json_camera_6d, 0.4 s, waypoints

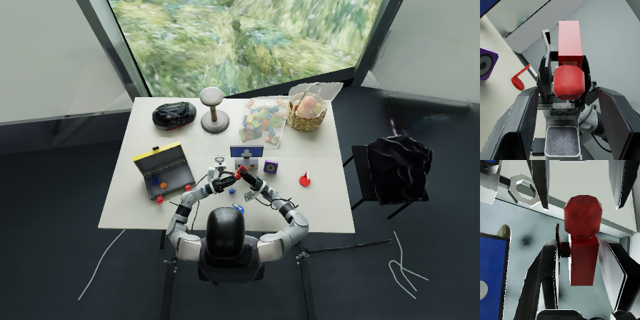R 10 58 1120, -80 -58 -13, 5 15 -99, 28. L -23 80 1116, 92 -38 -2, 4 16 -99, 44. Camera 1193, 0 -47 -88
{"right": {"position": [0.010, 0.058, 1.120], "rotation": [-0.596, 0.798, 0.089, 0.049, 0.147, -0.988], "gripper": 0.028}, "left": {"position": [-0.023, 0.080, 1.116], "rotation": [-0.380, -0.910, -0.166, 0.044, 0.161, -0.986], "gripper": 0.044}}

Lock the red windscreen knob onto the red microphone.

{"right": {"position": [0.020, 0.060, 1.119], "rotation": [-0.652, 0.756, 0.057, 0.054, 0.121, -0.991], "gripper": 0.000}, "left": {"position": [-0.046, 0.091, 1.115], "rotation": [-0.364, -0.915, -0.172, 0.074, 0.156, -0.985], "gripper": 0.044}}
